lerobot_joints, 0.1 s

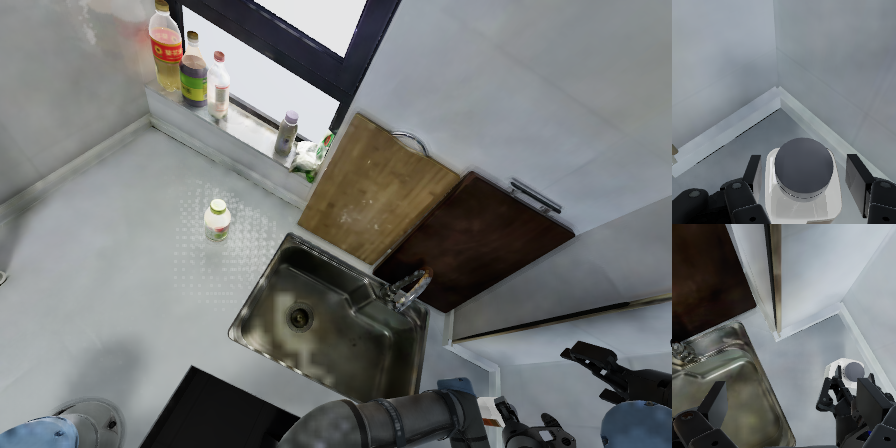R joints -109 -63 -100 -80 84 12, 315 -558 316, 38 -25 -89, -55 -84 0, 88. L joints -162 -149 -46 -27 108 -16, 259 -686 32, 50 -57 -65, -75 -66 0, 59. Camera 141 74 695, 58 -19 -79, 20 -91 37
{"right_j1.pos": -109.1, "right_j2.pos": -62.9, "right_j3.pos": -100.1, "right_j4.pos": -80.5, "right_j5.pos": 83.7, "right_j6.pos": 12.0, "right_grip.pos": 100, "left_j1.pos": -161.7, "left_j2.pos": -149.2, "left_j3.pos": -45.6, "left_j4.pos": -27.5, "left_j5.pos": 107.8, "left_j6.pos": -16.1, "left_grip.pos": 68}

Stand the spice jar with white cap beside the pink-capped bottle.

{"right_j1.pos": -109.1, "right_j2.pos": -62.9, "right_j3.pos": -100.1, "right_j4.pos": -80.5, "right_j5.pos": 83.7, "right_j6.pos": 12.0, "right_grip.pos": 100, "left_j1.pos": -161.3, "left_j2.pos": -151.8, "left_j3.pos": -42.1, "left_j4.pos": -28.4, "left_j5.pos": 107.5, "left_j6.pos": -15.8, "left_grip.pos": 63}
